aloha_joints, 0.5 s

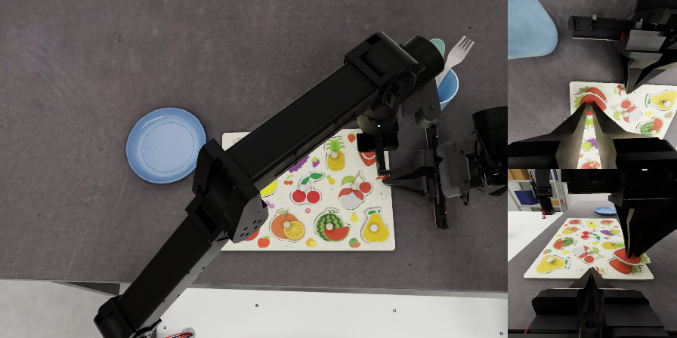R joints 7 112 41 -6 -68 -76, 266 -110 13, -3 93 -37, 100 3 0, 0. L joints -50 149 144 -83 0 36, 331 -80 44, 2 -3 -100, -100 -8 -2, 11. Camera -3 1 842, 33 14 -93, 4 -99 -13
[-0.875, 2.601, 2.518, -1.445, -0.002, 0.636, 0.12, 0.129, 1.949, 0.724, -0.104, -1.184, -1.327, 0.00]

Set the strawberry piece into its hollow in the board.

[-0.878, 2.625, 2.491, -1.414, 0.003, 0.666, 0.00, 0.130, 1.949, 0.719, -0.111, -1.140, -1.325, 0.00]
